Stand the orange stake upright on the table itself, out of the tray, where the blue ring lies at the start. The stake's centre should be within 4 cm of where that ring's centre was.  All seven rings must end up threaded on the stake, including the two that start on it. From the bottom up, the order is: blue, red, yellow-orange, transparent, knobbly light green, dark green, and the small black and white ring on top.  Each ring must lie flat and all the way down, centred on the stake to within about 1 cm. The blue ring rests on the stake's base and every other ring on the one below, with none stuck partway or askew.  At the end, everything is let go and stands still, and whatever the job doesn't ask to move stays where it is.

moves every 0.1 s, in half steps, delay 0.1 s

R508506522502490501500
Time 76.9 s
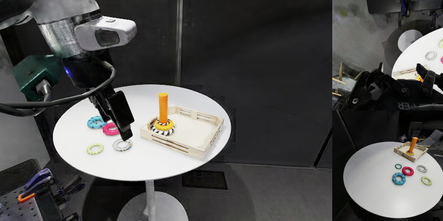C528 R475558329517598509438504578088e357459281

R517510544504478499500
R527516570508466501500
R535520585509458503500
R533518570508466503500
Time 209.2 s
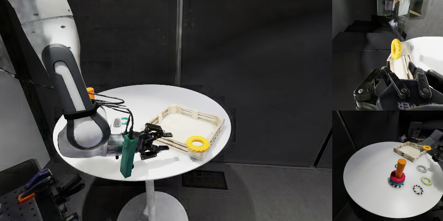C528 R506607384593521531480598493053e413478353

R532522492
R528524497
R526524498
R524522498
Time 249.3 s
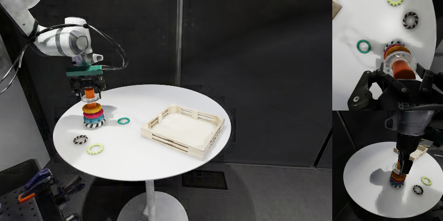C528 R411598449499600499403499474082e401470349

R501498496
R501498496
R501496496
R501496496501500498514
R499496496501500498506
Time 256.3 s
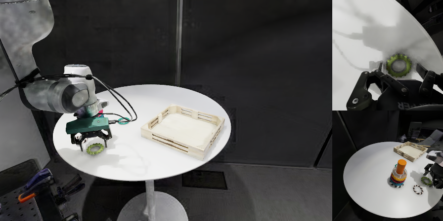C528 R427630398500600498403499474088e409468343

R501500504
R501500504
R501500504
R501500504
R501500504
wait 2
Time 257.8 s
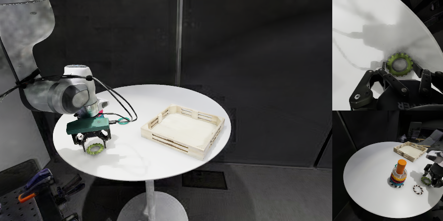C528 R427630399500600499403500474071e409469344

R499500497500500500460
R499500497500500500460
R499500497500500500460
hold
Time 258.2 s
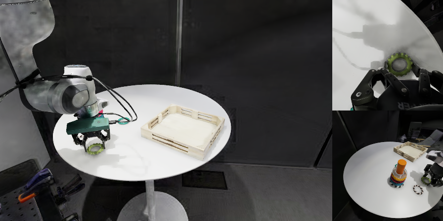C528 R427630399500600499403500474067e409468343

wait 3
R499470497
R499442497
R494410511
R492384518
R485366539
R479360556
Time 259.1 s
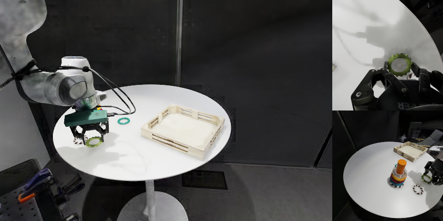C528 R426621402500600501403501475067e406464338

R474360571
R471362581
R469366585
R468368588496498505490
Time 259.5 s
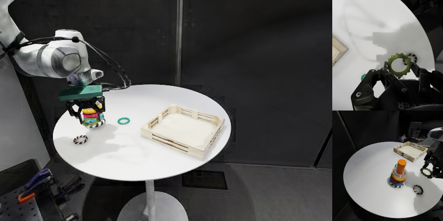C528 R423602413502600501403502475067e397458330

R463372591496500505490
R460374594496500507490
R454378599496500507490
R450382604497500508490
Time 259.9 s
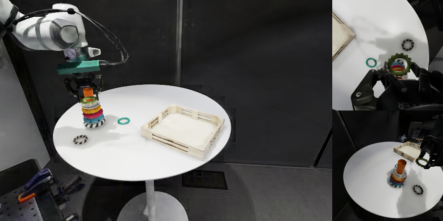C528 R419585427503600501404503474067e392457328

R451410602497502508490
R456440595495502509490
R462470582495500509490
R472486571493500508490
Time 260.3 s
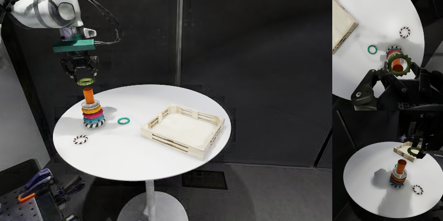C528 R413571440503600502403503475067e392458330

R481496551494498506490
R487508533494498506490
R491514520494498504490
R491518514494500504490
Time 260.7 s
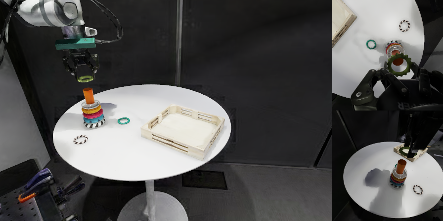C528 R411572447502600502403502475067e395460335

R492516512
R489514513
R491512514
R490512516
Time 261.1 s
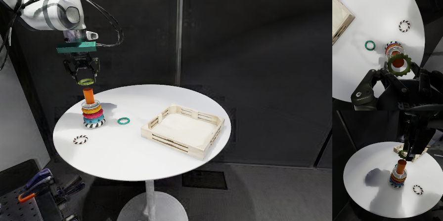C528 R411575447501600500403501475067e396462338

R492512516
R494508519
R494502517
R494498517
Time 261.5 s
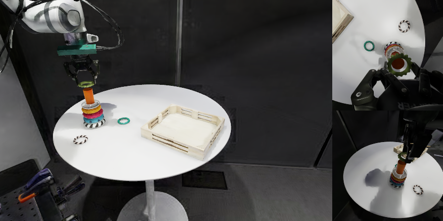C528 R411577447501600499403501475067e397462339

R494494517
R495494515
R495494515
R493494515
R493494515
R493494515
R495494515
R494496513
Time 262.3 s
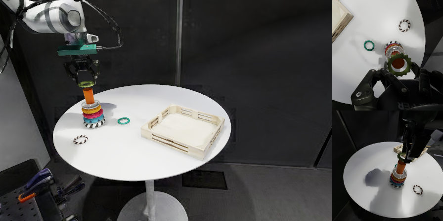C528 R411577447501600499403501475067e397463339

R496498507
R497500503
R497500503
R497498503
R497498503
R497498503
R497498503
R497498501
R497500501
